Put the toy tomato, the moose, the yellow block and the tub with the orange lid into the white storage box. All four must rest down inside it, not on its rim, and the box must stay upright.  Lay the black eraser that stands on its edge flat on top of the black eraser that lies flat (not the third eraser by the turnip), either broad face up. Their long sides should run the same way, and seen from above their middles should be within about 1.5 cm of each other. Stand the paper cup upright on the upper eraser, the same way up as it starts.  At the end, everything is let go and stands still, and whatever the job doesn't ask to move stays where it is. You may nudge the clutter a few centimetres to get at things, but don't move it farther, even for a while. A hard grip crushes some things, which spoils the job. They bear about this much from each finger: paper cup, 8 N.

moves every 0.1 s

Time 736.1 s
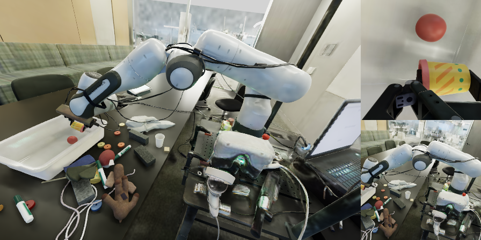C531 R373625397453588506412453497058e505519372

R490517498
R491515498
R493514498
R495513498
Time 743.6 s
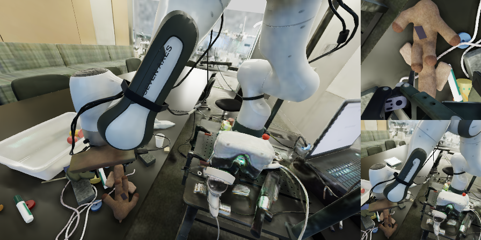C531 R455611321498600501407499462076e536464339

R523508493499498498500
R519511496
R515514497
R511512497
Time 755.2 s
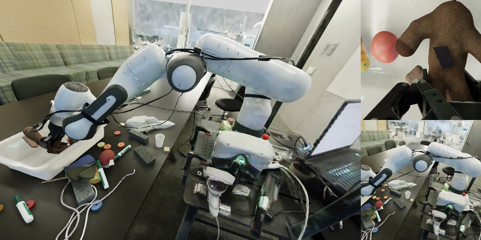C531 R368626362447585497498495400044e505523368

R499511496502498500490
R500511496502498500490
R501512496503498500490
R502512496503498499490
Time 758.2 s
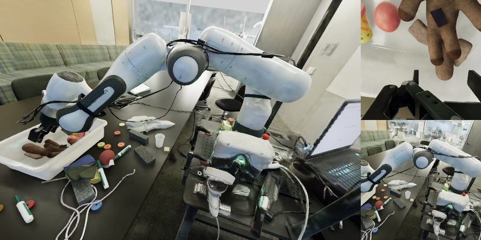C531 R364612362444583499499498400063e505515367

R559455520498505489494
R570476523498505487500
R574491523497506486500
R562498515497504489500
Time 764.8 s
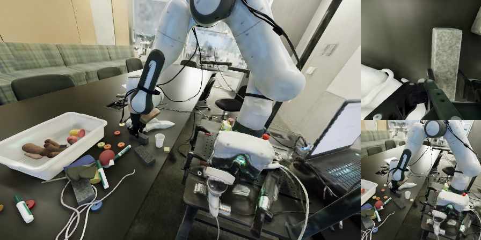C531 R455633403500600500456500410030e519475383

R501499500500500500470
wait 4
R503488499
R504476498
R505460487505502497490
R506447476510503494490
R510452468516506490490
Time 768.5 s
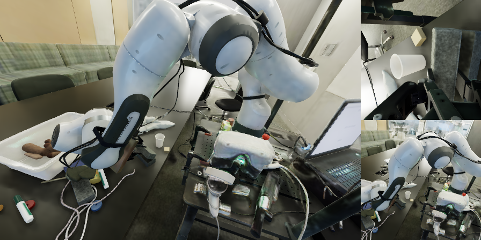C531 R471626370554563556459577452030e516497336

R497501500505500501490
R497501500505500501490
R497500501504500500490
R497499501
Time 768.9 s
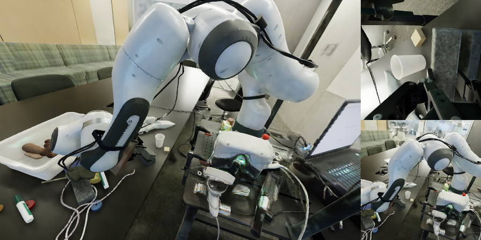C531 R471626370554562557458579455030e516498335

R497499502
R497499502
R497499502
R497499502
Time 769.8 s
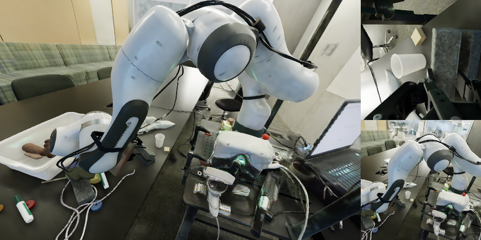C531 R470626370554561558459579455030e516499335

R500499501500499501540
R500499501500499501540
R500499501500499501540
R500498501500499501540
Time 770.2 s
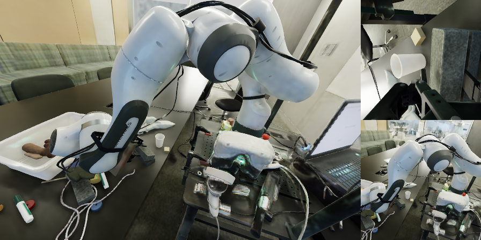C531 R470626370554561558459579455052e516500335

R499498501500500501537
R500497501500500500527
R500497501500500500518
R500497501500500500509
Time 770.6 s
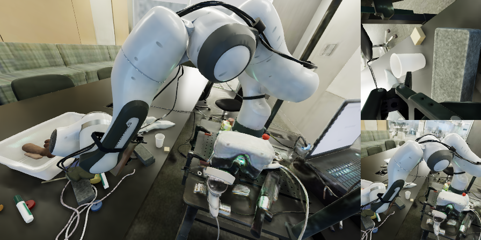C531 R470627370554561558459579455084e516500335

R500497501
R500497501
R500497501
R500497501
R501498500
R501498500
R501498499
R504496502
R507494505
R510494508
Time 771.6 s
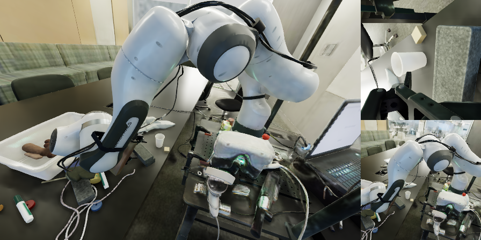C531 R470626371554561559459580456084e516500335

R513494509
R512494507
R510494504
R504491497
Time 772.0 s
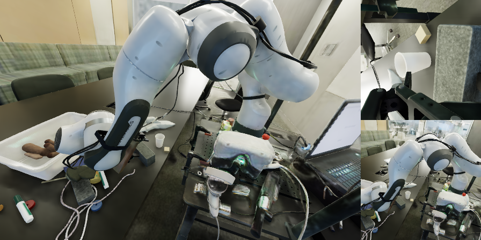C531 R471626373554560559459580456084e516499336

R498488491
R498488491
R493481485
R489475481
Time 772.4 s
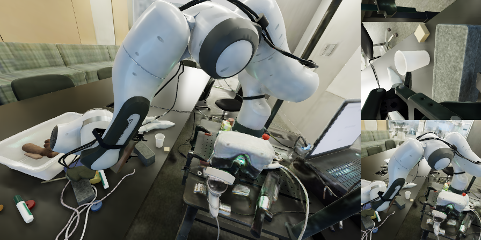C531 R469624371553561559458579456084e516497335

R491477483
R496483488
R501490493
R505494497
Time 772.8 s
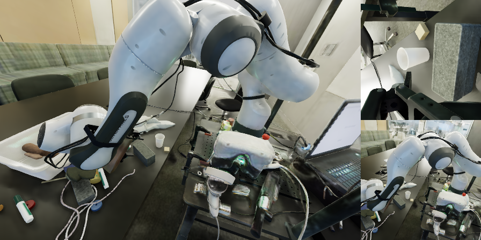C531 R466620368552562559458579455084e517497335

R506495497
R506495497
R505495497
R505495497
R505495497
R505495497
R505495497
R504496497
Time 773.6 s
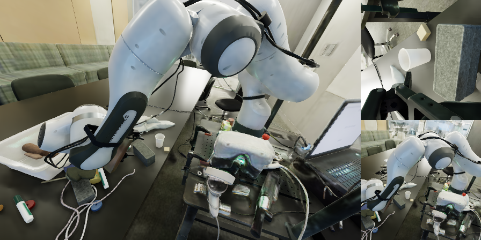C531 R467619368553561559458579456084e517497335

R503497497
R503498497
R502499498
R502499498
R502499498
R502499498
R502499498
R502499498
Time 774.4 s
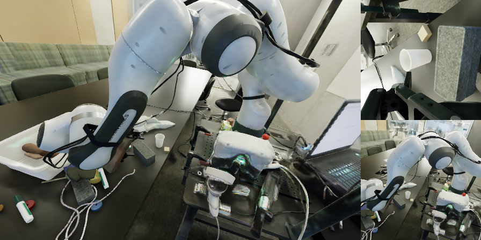C531 R467619368553561559459580456084e517496335

R502500499
R502500499
R502501500
R502501500
R502501501
R505493505501504507500
R508486508502507514500
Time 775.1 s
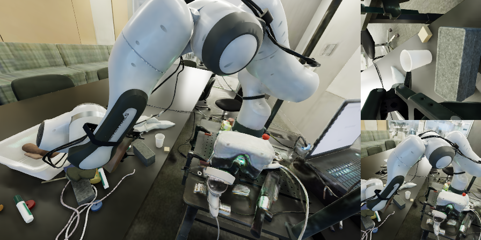C531 R467618368553561558457579456084e518494335

R510481512503510522500
R513476515504511525500
R518477516504512527500
R521480516504512527500
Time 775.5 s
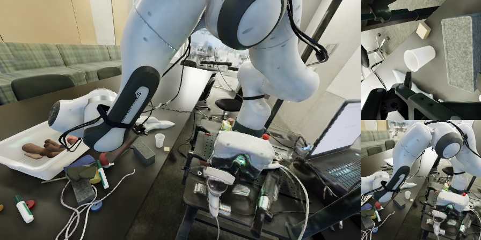C531 R468613371546569556439570463084e522483336

R523486518505512528500
R524490520505512528500
R524495522505511527500
R524498523505511527500
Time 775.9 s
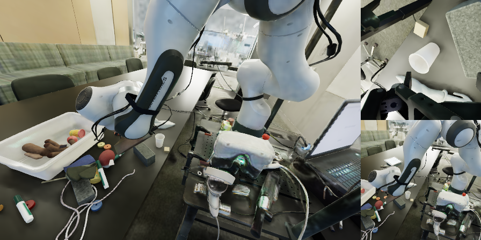C531 R475611377533578554418551476084e531470337

R523499523505511528500
R522500523505512528500
R521500523504512528500
R520499522504512528500
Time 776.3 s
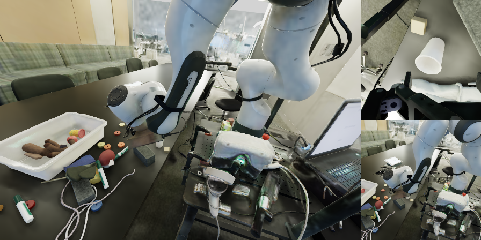C531 R481612384521581555406532487084e537465336

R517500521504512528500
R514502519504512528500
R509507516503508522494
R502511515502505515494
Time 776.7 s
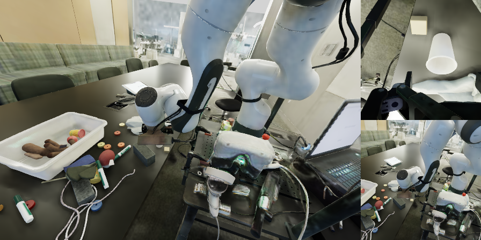C531 R489615389507583556400508500080e542464331

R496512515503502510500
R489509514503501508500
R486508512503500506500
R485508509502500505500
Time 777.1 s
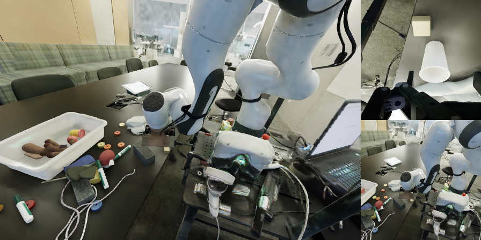C531 R491618392505582557400505502078e541467329

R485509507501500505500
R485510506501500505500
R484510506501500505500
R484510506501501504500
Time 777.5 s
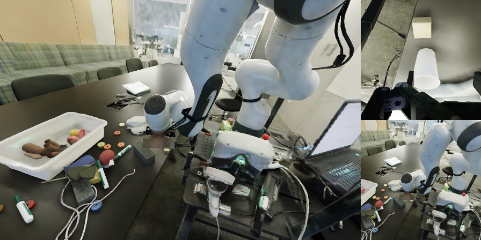C531 R492620393504582557400504501078e539469327

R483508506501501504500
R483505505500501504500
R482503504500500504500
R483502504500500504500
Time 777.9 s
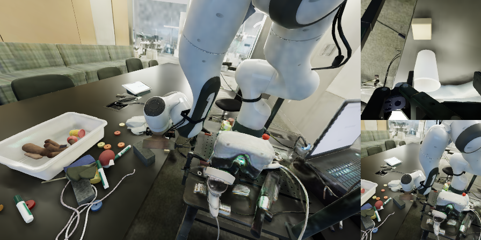C531 R491622393504582558400504502078e538471327

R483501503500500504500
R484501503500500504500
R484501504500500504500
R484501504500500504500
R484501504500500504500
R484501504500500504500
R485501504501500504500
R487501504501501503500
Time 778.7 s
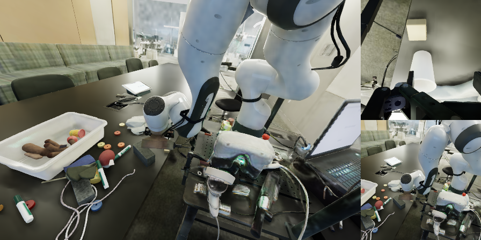C531 R490622393503582557400502501078e538471327

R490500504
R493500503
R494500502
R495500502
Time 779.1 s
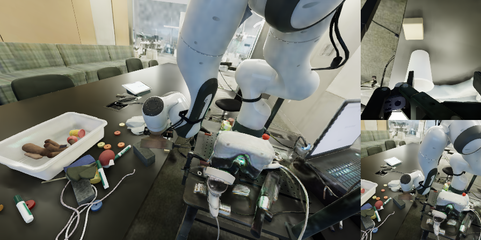C531 R488622394502582557400502502078e537472327

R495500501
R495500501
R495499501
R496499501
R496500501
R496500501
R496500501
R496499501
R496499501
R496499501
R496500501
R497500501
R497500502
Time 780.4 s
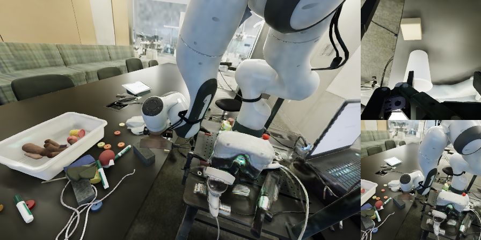C531 R488622394502582558400501502078e537472327

R498500501
R498499501
R498499501
R505497508500502501500
R511495514500503501500
R511495514500503501500
R514496515500503501500
R514497514500503501500
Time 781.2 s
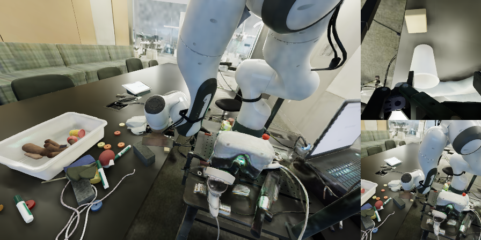C531 R491622398504581558400501505078e536472327

R514498513500504501500
R513498512499503501500
R509498508
R507498508500502501500
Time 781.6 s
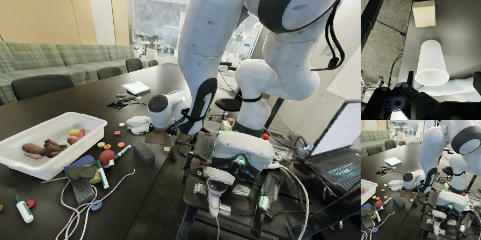C531 R494622401505582558400501508078e536472328

R507499507
R507499507500502500500
R508500508
R507500508
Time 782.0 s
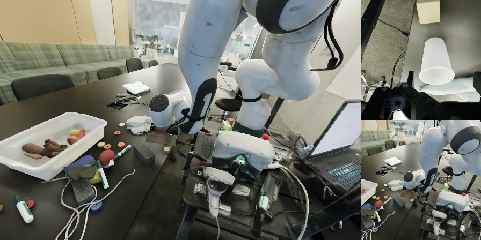C531 R496622402506581558400501510078e535472328

R505500506
R504500504
R502499502
R502499501
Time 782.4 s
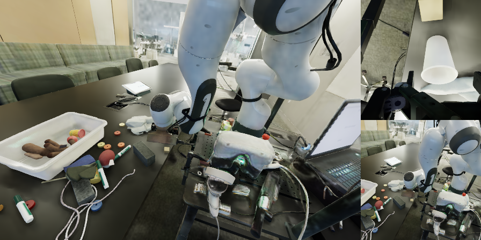C531 R496622403507581558401501510078e535473328

R502499501
R502499501
R502499501
R502499501
R502499501
R502498501
R501498501
R500498501
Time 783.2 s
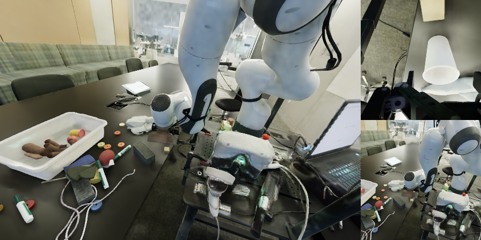C531 R497622404506582558401501510078e535473328

R499498500
R499498500
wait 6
R500509501
R500518503
R501519503
R501524505
R499526506
